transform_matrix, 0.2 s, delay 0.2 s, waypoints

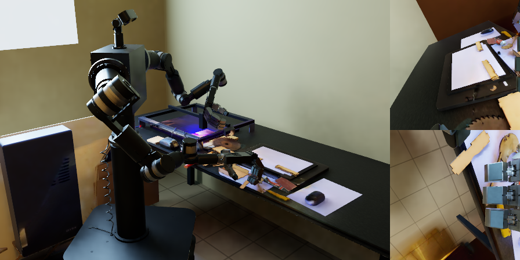R 529 -63 45, 3 -11 -99, -93 36 -7, 49, tips -111 -61 134, -113 -117 134, -89 -136 133, -66 -155 125. L 428 447 200, 94 3 -35, 4 -100 2, 114, tips -111 42 144, -161 174 130, -135 196 130, -110 216 121. Camera 477 -1711 894, -10 93 -34, 99 11 0
right matrix: -0.364 -0.931 0.030 0.529 -0.927 0.359 -0.113 -0.063 0.095 -0.069 -0.993 0.045; gripper: 0.049; thumb: -0.111 -0.061 0.134; index: -0.113 -0.117 0.134; middle: -0.089 -0.136 0.133; ring: -0.066 -0.155 0.125
left matrix: 0.351 0.041 0.936 0.428 0.029 -0.999 0.033 0.447 0.936 0.016 -0.352 0.200; gripper: 0.114; thumb: -0.111 0.042 0.144; index: -0.161 0.174 0.130; middle: -0.135 0.196 0.130; ring: -0.110 0.216 0.121

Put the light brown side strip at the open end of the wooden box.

right matrix: -0.396 -0.918 0.025 0.535 -0.914 0.391 -0.109 -0.073 0.091 -0.066 -0.994 0.020; gripper: 0.035; thumb: -0.111 -0.065 0.131; index: -0.104 -0.106 0.131; middle: -0.080 -0.125 0.130; ring: -0.059 -0.145 0.123
left matrix: 0.352 0.040 0.935 0.426 0.028 -0.999 0.032 0.445 0.935 0.015 -0.353 0.199; thumb: -0.111 0.041 0.144
